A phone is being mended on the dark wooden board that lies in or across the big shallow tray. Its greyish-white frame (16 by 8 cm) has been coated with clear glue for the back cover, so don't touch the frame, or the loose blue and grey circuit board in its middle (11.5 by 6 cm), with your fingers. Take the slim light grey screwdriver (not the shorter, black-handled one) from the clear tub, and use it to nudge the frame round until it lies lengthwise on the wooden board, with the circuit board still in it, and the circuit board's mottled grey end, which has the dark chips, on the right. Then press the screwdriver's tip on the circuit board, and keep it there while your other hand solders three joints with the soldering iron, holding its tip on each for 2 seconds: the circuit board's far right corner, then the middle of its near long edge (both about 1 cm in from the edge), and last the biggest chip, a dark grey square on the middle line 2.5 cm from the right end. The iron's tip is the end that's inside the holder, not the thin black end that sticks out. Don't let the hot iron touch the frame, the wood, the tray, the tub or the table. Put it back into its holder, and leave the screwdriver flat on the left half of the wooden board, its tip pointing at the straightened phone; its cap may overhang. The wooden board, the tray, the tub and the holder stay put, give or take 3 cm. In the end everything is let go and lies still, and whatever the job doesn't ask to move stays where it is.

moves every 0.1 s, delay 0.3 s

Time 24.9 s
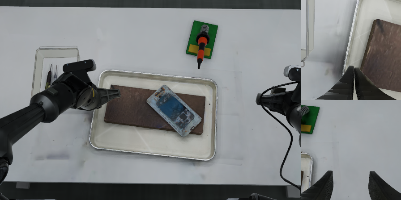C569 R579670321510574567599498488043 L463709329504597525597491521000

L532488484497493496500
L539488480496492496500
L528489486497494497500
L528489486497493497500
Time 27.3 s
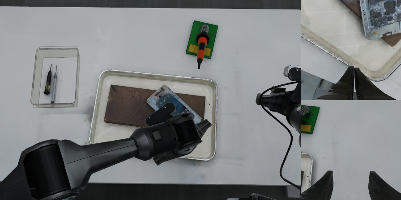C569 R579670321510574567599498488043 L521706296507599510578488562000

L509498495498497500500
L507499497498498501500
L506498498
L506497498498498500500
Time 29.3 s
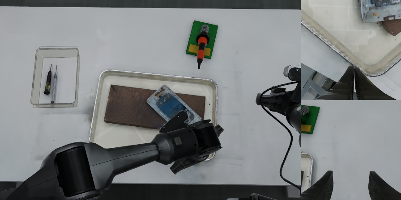C569 R579670321510574567599498488043 L529710292504600506573493568000

L493500504500502501518
L486500507500504502518
L474500513500507502512
L465501518501510503500
L465502520501511502500
L465501521501511501500
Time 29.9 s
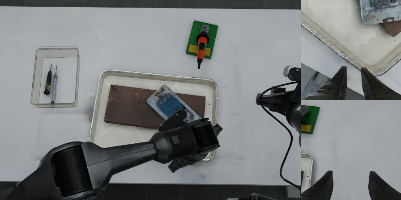C569 R579670321510574567599498488043 L527709293503600505574494566017

L464501521502511500500
L462501521502511500500
L474502515501508500500
L473502515501508500500
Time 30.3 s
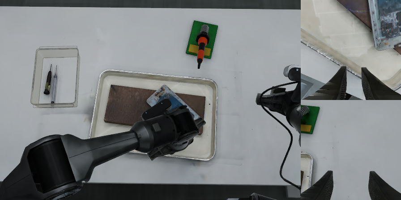C569 R579670321510574567599498488043 L515708299501600505581496558017

L469502517502509500500
L464501519502511500500
L474502515502508500500
L473502515502507500500
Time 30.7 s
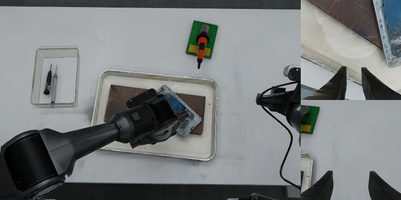C569 R579670321510574567599498488043 L504707305501600506586496551017

L470502517503507500500
L463501520504508499500
L473501516503507499500
L473501516503507500500
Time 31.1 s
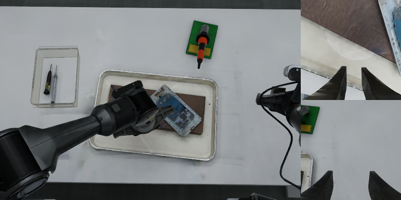C569 R579670321510574567599498488043 L495707310502600508590495543017

L470501517504507500500
L464501519504507500500
L473502515504505500500
L473502515504506500500
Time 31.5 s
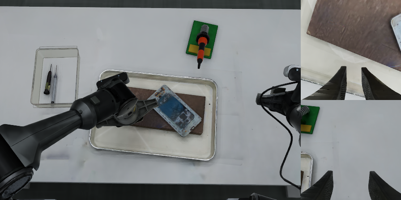C569 R579670321510574567599498488043 L485706316503599510593493537017

L470502517505506500500
L463501521506507500500
L473501515505505500500
L473501515505505501500
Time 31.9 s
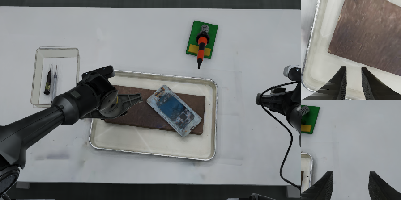C569 R579670321510574567599498488043 L475705321504599514595492531017

L470501517505505501500
L463501521506506501500
L472501515505505501500
L473501515506505502500
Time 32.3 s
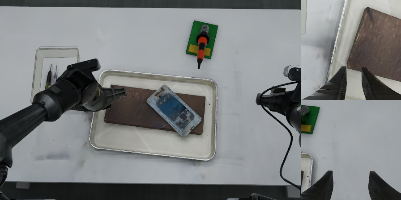C569 R579670321510574567599498488043 L465704326504598519596491526017

L470500517506505502500
L463500521507506503500
L472501515506505503500
L473501515506505503500
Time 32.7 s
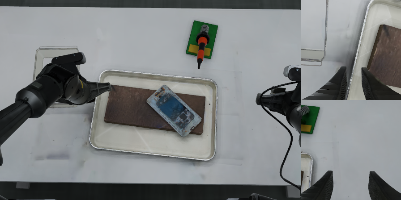C569 R579670321510574567599498488043 L455703332504597524597491521017

L469501517506505504500
L462500521508507505500
L472500515506505504500
L474503514505505504500
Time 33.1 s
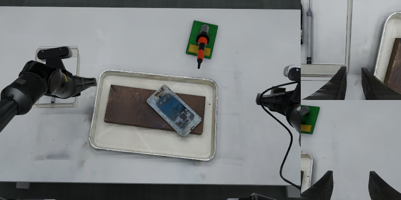C569 R579670321510574567599498488043 L445703337503596529598492516017

L475505514505504504500
L474506515505505504500
L480508511504504503500
L486514507502503502500
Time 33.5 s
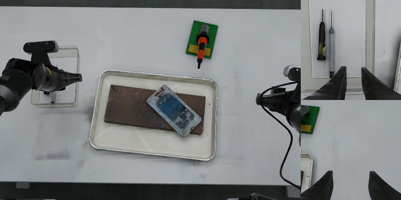C569 R579670321510574567599498488043 L435702342500594535599496510017

L491518504
L494519503501501501500
L495517502
L496515502501501501500
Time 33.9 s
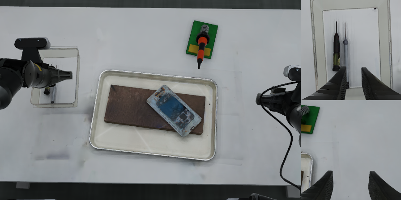C569 R579670321510574567599498488043 L429703346499592540600498506017

L496512501
L497513500
L498514500
L499515499
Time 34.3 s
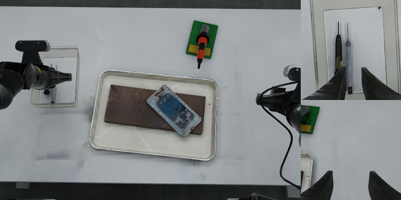C569 R579670321510574567599498488043 L428706347499591541600499505017

L499513499
L499510499
L499508499
L499507499
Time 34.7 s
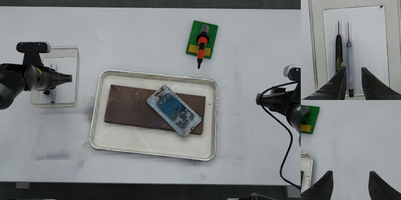C569 R579670321510574567599498488043 L427708347499591541600499505017

L499507499
L499505499
L499503499
hold
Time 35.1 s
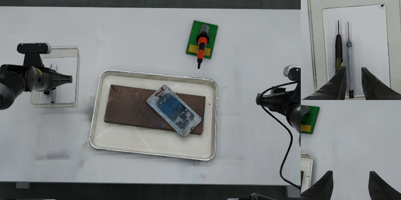C569 R579670321510574567599498488043 L427709347499591541600499505017

hold
hold
hold
L500505500
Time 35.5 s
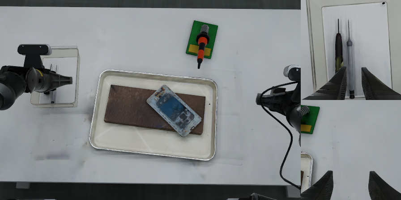C569 R579670321510574567599498488043 L427710347499591541600499505017

L500509500
L500518500
L500522501
L500518501
L501515501
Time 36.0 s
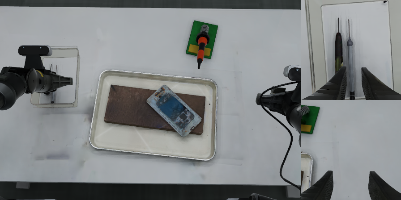C569 R579670321510574567599498488043 L427712347499591540600499505017

L501514501
L501512501
L501510500
L502509500
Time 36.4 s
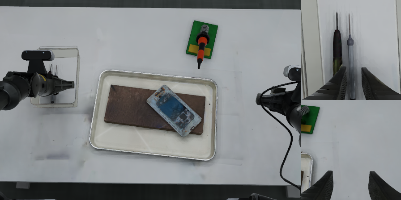C569 R579670321510574567599498488043 L427719347499592540600499505017

L502506500
L502507500
L502507500
L502506500
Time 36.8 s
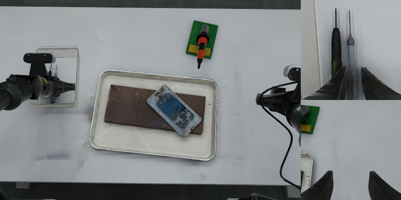C569 R579670321510574567599498488043 L426722347498591540600499505017

L502506500
L502505500
L502504500
L502503498
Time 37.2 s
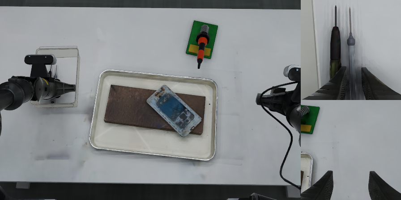C569 R579670321510574567599498488043 L426725347498591540600499505017

L502503497
L502503497
L501503497
L501503497
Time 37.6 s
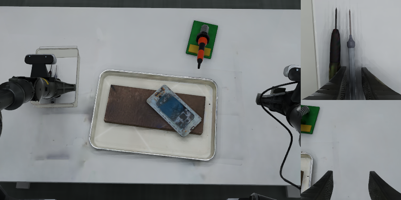C569 R579670321510574567599498488043 L426725347499591542600499505017

L501503497
L501503498
L501503498
L501503498499500500482
L501502498499500500482
L501502497499500500494
L501502497499500500494
L501502497499500500494
L501502497
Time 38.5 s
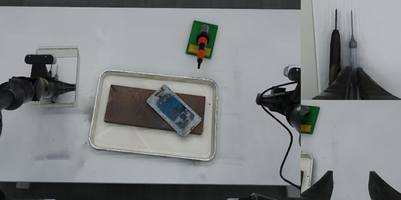C569 R579670321510574567599498488043 L426725348499591542600499505007

L501502497
L501502497
L501502498
L501496500
L502491502
L502476504
L503460507
L507449505
L510445504502499499494
L521455497501497497494
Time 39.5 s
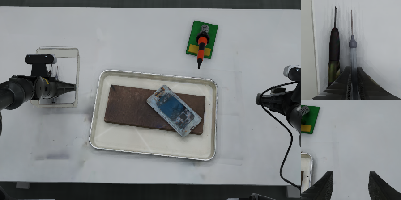C569 R579670321510574567599498488043 L427723347499592539600499506007

L529466491499496495494
L531475489499495495494
L533479488499495495494
L535480487500494494494
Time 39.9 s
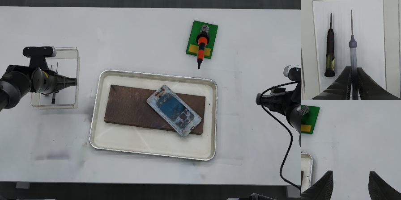C569 R579670321510574567599498488043 L431712344500594535600497507007

L537481486499494494494
L527483492500495496494
L527484491500495496494
L531482490500495496494
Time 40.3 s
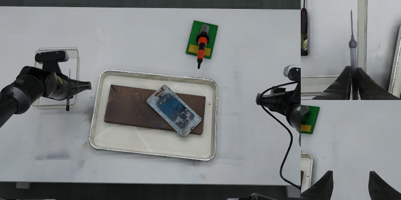C569 R579670321510574567599498488043 L443710337503595530599493513007

L537481487500495495494
L528482493501496496494
L528482493500495496494
L532482491500495496494
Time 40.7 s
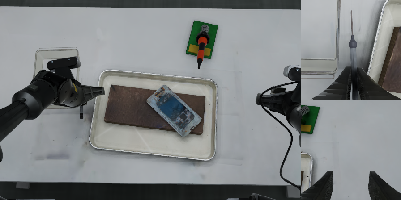C569 R579670321510574567599498488043 L453709331505597524598490519007

L538482487499494496494
L529483492500496497494
L529484492500495497494
L532486490499495497494
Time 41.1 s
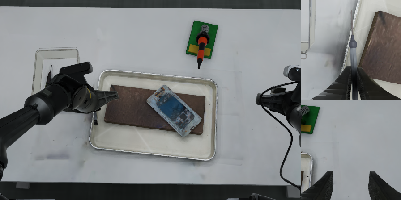C569 R579670321510574567599498488043 L462708325507598521596488524007

L538486486498494497494
L529487491499495498494
L530487491499494498494
L533487490499494498494
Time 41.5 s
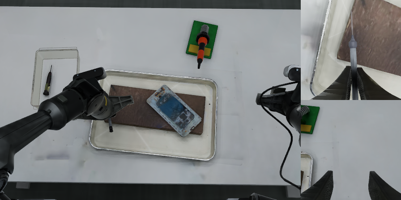C569 R579670321510574567599498488043 L473707320508598517595487529007

L539487486499493497494
L529487491500495498494
L530487491500494498494
L533487490500493498494
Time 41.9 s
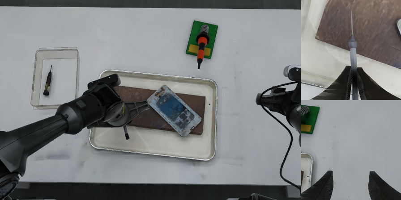C569 R579670321510574567599498488043 L483706314508599513593488535007

L539487487500492497494
L530487491500494497494
L530487491500493498494
L534487490500492498494
